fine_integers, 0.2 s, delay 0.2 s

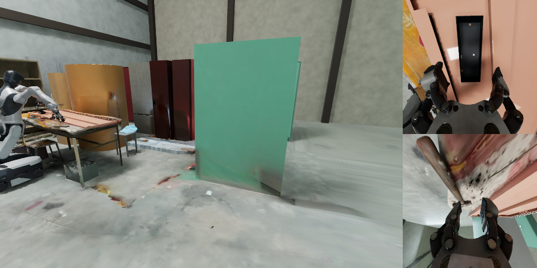R 177 -784 71, 15 -30 -94, 97 24 8, 44. L 561 440 143, 11 42 -90, 97 -26 0, 101. Camera -1482 -3700 657, 88 39 -28, 40 -92 0
17669,-78394,7123,17567,22097,-1993,4440,56105,44014,14258,-22381,-17164,-5101,10103

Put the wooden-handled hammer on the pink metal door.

15929,-80785,6868,17252,22181,-1993,4578,56096,44015,14234,-22389,-17158,-5092,10156
